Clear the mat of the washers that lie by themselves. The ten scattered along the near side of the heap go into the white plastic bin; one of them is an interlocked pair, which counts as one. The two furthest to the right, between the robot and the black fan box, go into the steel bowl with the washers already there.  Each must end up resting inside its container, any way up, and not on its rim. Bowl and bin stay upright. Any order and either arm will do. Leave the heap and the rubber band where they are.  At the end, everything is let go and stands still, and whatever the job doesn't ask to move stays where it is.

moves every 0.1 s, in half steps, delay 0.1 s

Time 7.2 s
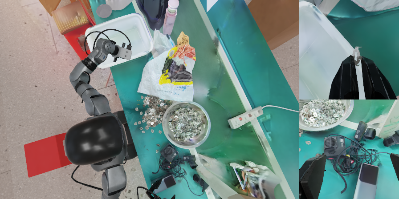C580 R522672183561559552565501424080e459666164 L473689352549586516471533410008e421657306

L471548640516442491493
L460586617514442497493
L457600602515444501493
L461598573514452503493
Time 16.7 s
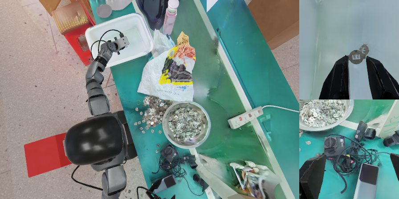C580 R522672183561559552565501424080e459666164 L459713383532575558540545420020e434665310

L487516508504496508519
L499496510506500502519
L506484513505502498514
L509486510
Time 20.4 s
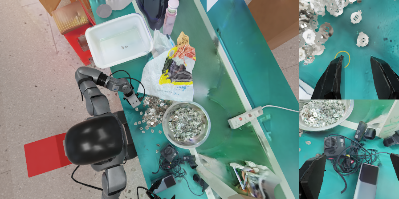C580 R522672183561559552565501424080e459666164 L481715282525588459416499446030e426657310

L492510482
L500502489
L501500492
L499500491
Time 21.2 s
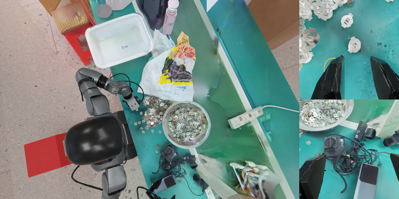C580 R522672183561559552565501424080e459666164 L479717279524587458415498447030e426659309

hold
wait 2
L506510494
L512518490
L510524489
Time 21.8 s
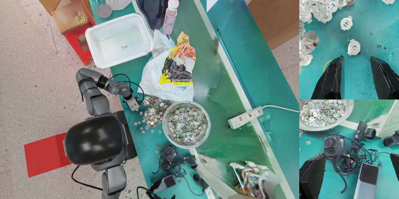C580 R522672183561559552565501424080e459666164 L480717278525587457415499447030e426660309

L501526492
L500522494
L501518496
L501514498
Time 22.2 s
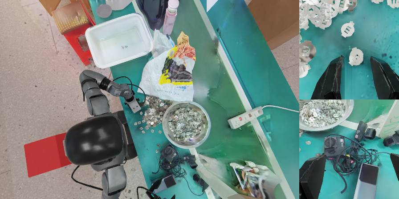C580 R522672183561559552565501424080e459666164 L482721276525587457415498447030e428664308

L497514503
L494516506
L496512505
L495508502502500501470
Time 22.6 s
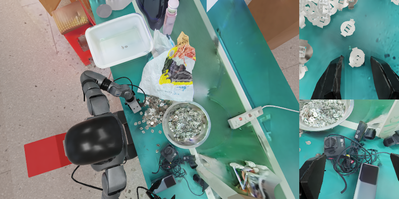C580 R522672183561559552565501424080e459666164 L482722276525587457415499447030e429665308

L492508504501498503470
L492508504501498504485
L494506504501498504485
L494506504501498504485
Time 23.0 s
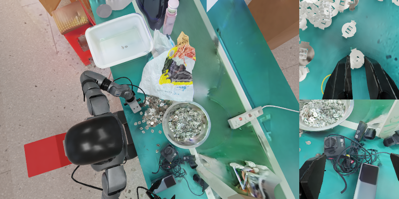C580 R522672183561559552565501424080e459666164 L482723275526587457415500448016e428665308

L492508504
L492508506
L494508504
L494506504
L494506504
L492508504
L488476517499502510490
L479446529496508518490
L489416566501504522490
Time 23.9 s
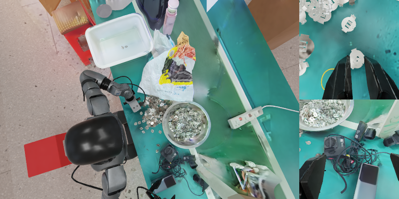C580 R522672183561559552565501424080e459666164 L480721278522588458415496448016e428662309

L506404596506500519490
L507422630515484518490
L508440649519470518490
L510448661524462511490
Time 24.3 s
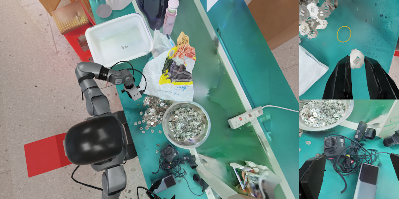C580 R522672183561559552565501424080e459666164 L477709295508592462418485445016e429651313

L513448666526460503490
L513444664531460496490
L515438667532460493490
L509432665534458487490
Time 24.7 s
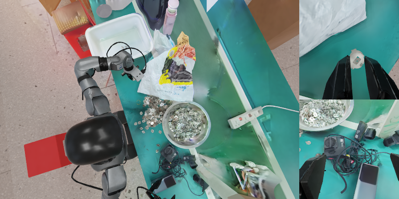C580 R522672183561559552565501424080e459666164 L478701322511597479433492426016e430647314

L505426663536458483490
L486436663540456483490
L473446665541454481490
L446492651540452484490
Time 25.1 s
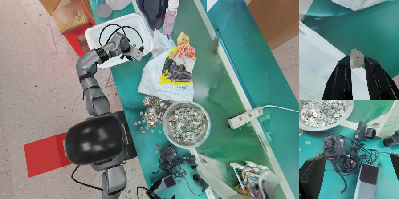C580 R522672183561559552565501424080e459666164 L477691350521598504454513412016e433645315

L426530635536454488490
L412574602531458492490
L409596582527460495490
L420596556525466501490
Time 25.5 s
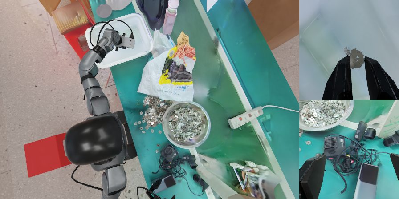C580 R522672183561559552565501424080e459666164 L465699371524593529481534408016e433650315

L431586543524472504490
L447562530519480507490
L462542523515486505490
L476516515509492503523
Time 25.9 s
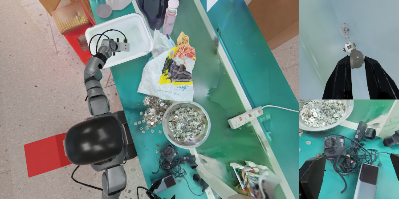C580 R522672183561559552565501424080e459666164 L454715378517589543496544410016e434659313

L488502510506496502523
L497492509504498501517
L497492508
L497492508
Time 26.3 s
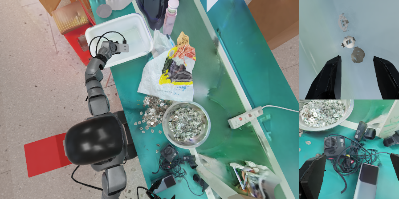C580 R522672183561559552565501424080e459666164 L452717378515588545497546411038e435661313

L499492508
L500492506
L499494504
L499496502
